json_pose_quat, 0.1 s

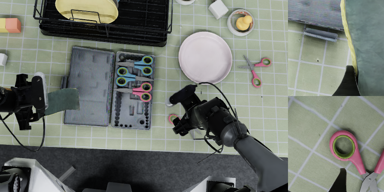R 220 -194 41, 1 0 -100, 60 -80 1, 73. L 218 244 92, 7 -36 -93, -98 -20 1, 53. Camera 144 17 864, 16 -7 -98, 8 -99 9
{"right": {"position": [0.220, -0.194, 0.041], "rotation": [0.003, 0.948, 0.318, 0.002], "gripper": 0.073}, "left": {"position": [0.218, 0.244, 0.092], "rotation": [0.119, 0.762, -0.621, 0.140], "gripper": 0.053}}

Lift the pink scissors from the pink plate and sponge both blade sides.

{"right": {"position": [0.217, -0.196, 0.044], "rotation": [0.001, 0.951, 0.310, -0.001], "gripper": 0.074}, "left": {"position": [0.219, 0.244, 0.092], "rotation": [0.119, 0.762, -0.621, 0.139], "gripper": 0.013}}
